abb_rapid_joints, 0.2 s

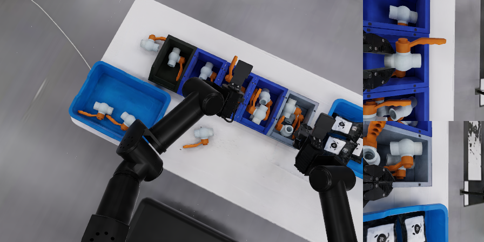R joints -50 -29 55 -72 -85 40 -42, 620 -171 70, 57 1 -82, 2 -100 0, 3. L joints -54 11 -39 -54 75 57 46, 628 123 76, 45 1 -90, 1 -100 0, 29. Camera 210 125 1410, 17 8 -98, 45 -89 0
T_ROB_R: MoveAbsJ [-49.8,-29.0,55.5,-71.6,-84.9,40.3,-42.5], vmax, fine, tool0;
T_ROB_R: g_MoveTo 2.8;
T_ROB_L: MoveAbsJ [-54.0,11.3,-38.9,-53.6,75.2,57.0,45.9], vmax, fine, tool0;
T_ROB_L: g_MoveTo 28.9;

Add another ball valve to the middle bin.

T_ROB_R: MoveAbsJ [-49.7,-29.0,55.5,-71.5,-84.9,40.3,-42.4], vmax, fine, tool0;
T_ROB_R: g_MoveTo 0.0;
T_ROB_L: MoveAbsJ [-54.1,11.0,-39.6,-52.4,74.2,56.2,44.5], vmax, fine, tool0;
T_ROB_L: g_MoveTo 0.0;
